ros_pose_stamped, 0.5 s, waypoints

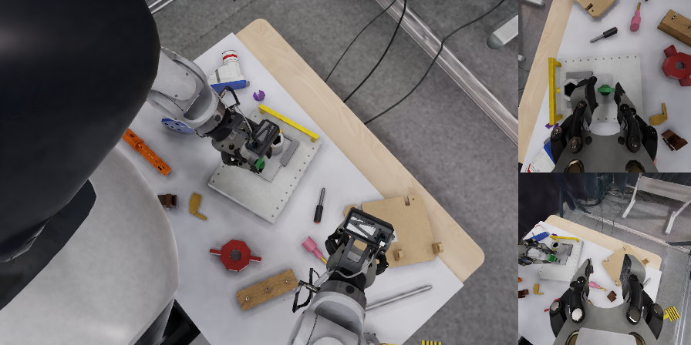R 373 -204 248, 80 37 -47, 41 -91 -1, 54. L 337 39 91, 24 -67 -70, -96 -29 -5, 29. Camera 142 -192 1115, 17 20 -96, 76 -65 0
right_pose: {position: {x: 0.3735, y: -0.2040, z: 0.2479}, orientation: {x: -0.838, y: -0.179, z: -0.504, w: 0.113}}
right_gripper: {position: 0.0541}
left_pose: {position: {x: 0.3372, y: 0.0393, z: 0.0910}, orientation: {x: 0.735, y: -0.557, z: 0.323, w: 0.213}}
left_gripper: {position: 0.0286}

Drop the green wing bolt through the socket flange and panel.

right_gripper: {position: 0.0543}
left_pose: {position: {x: 0.3383, y: 0.0379, z: 0.0795}, orientation: {x: 0.743, y: -0.543, z: 0.324, w: 0.219}}
left_gripper: {position: 0.0000}
